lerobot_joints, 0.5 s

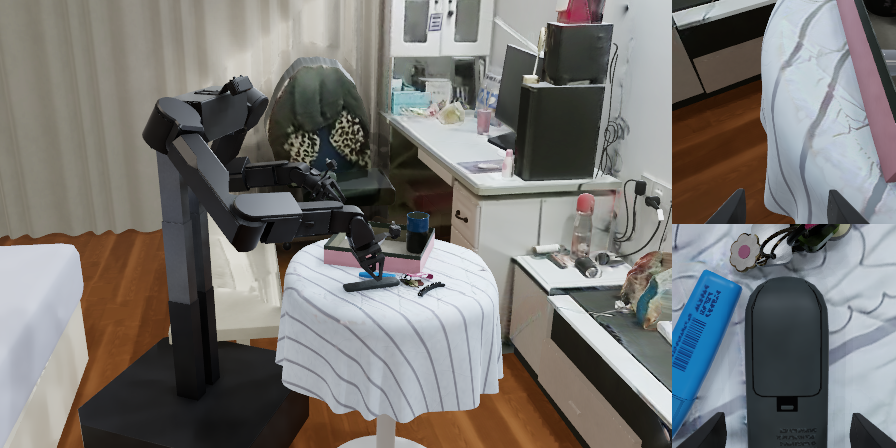R joints -58 25 79 -81 -65 -21 60, 523 -75 44, 29 21 -93, 56 -83 -1, 54. L joints -32 -17 22 126 26 -6 -38, 274 342 92, 87 2 -50, 2 -100 -1, 36. Camera 993 -1662 788, -32 88 -34, 94 34 0
{"right_j1.pos": -57.5, "right_j2.pos": 25.3, "right_j3.pos": 79.0, "right_j4.pos": -80.7, "right_j5.pos": -65.3, "right_j6.pos": -20.6, "right_j7.pos": 60.1, "right_grip.pos": 54, "left_j1.pos": -32.0, "left_j2.pos": -17.1, "left_j3.pos": 21.7, "left_j4.pos": 125.5, "left_j5.pos": 26.3, "left_j6.pos": -5.9, "left_j7.pos": -38.4, "left_grip.pos": 36}

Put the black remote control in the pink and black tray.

{"right_j1.pos": -55.6, "right_j2.pos": 22.2, "right_j3.pos": 80.3, "right_j4.pos": -73.3, "right_j5.pos": -64.6, "right_j6.pos": -17.3, "right_j7.pos": 56.8, "right_grip.pos": 51, "left_j1.pos": -32.0, "left_j2.pos": -17.1, "left_j3.pos": 21.7, "left_j4.pos": 125.5, "left_j5.pos": 26.3, "left_j6.pos": -5.9, "left_j7.pos": -38.4, "left_grip.pos": 35}
